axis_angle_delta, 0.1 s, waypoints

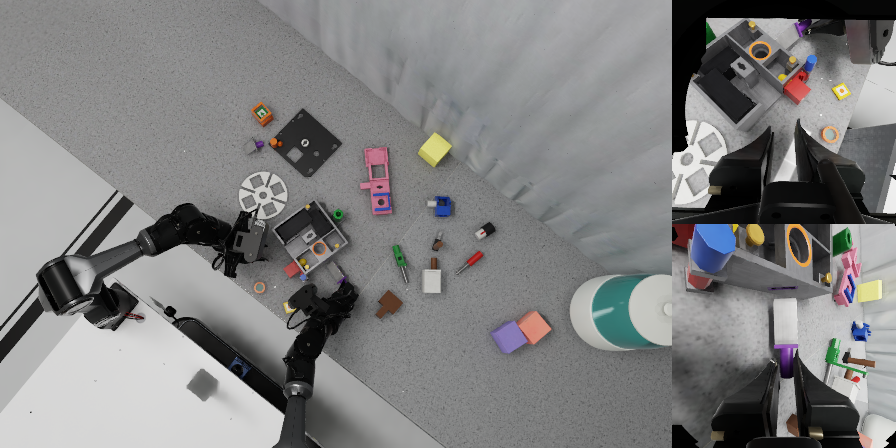R 368 -139 30, 73 10 -68, 68 -20 70, 14. L 313 66 76, 23 -52 -82, -91 -41 0, 22. Camera 274 -165 1503, 13 9 -99, 61 -79 1

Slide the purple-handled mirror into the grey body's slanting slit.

right position: 0.1 0.2 0.0; rotation: -0.53 -0.53 0.66 1.3; gripper: 0.0
left position: 0.1 0.0 0.0; rotation: -0.85 0.05 0.53 0.2; gripper: 2.2
